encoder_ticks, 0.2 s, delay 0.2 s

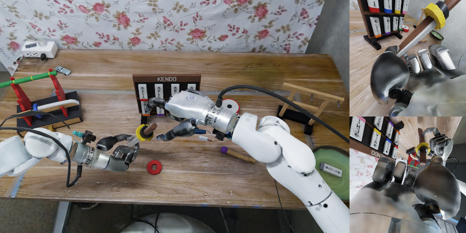R joints -57 -45 -11 -133 -26 10 30, 424 17 281, -5 76 -64, -82 -40 -41, 66, tips 23 -121 250, 23 -200 249, 29 -143 144, 51 -138 138, 63 -148 117. L joints 31 73 53 -111 167 15 46, 469 101 117, 77 -62 -13, -60 -65 -47, 11, tips -39 158 226, -39 180 226, -14 157 133, 6 160 130, 24 168 117. Camera 32 -28 877, 57 0 -82, -1 -100 0
1403,1533,1920,530,1754,2161,2387,66,23,-121,250,23,-200,249,29,-143,144,51,-138,138,63,-148,117,2397,2877,2651,790,3953,2216,2571,11,-39,158,226,-39,180,226,-14,157,133,6,160,130,24,168,117

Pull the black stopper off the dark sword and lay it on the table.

1410,1543,1890,552,1729,2170,2370,68,23,-122,250,24,-200,249,29,-143,144,51,-138,138,63,-148,117,2397,2877,2651,790,3953,2216,2571,0,-39,158,226,-39,179,226,-14,157,133,6,160,130,24,168,117
